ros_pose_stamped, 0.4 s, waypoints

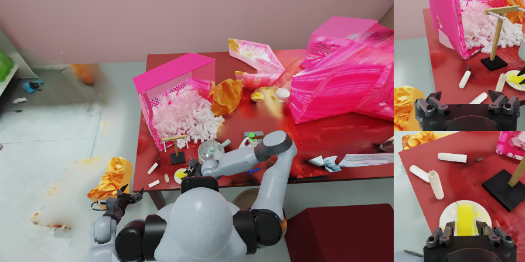R 397 68 26, 27 50 -82, 88 -47 0, 42. L 301 316 148, 79 -24 -56, -26 -96 3, 90. Camera -115 19 1256, 56 -4 -83, -6 -100 0
right_pose: {position: {x: 0.3966, y: 0.0683, z: 0.0260}, orientation: {x: -0.819, y: -0.490, z: -0.257, w: 0.153}}
right_gripper: {position: 0.0419}
left_pose: {position: {x: 0.3008, y: 0.3157, z: 0.1477}, orientation: {x: 0.876, y: -0.111, z: 0.463, w: 0.077}}
left_gripper: {position: 0.0898}

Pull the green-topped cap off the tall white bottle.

right_pose: {position: {x: 0.3929, y: 0.0611, z: 0.0363}, orientation: {x: -0.819, y: -0.490, z: -0.257, w: 0.154}}
right_gripper: {position: 0.0480}
left_pose: {position: {x: 0.3014, y: 0.3023, z: 0.1499}, orientation: {x: 0.866, y: -0.123, z: 0.476, w: 0.088}}
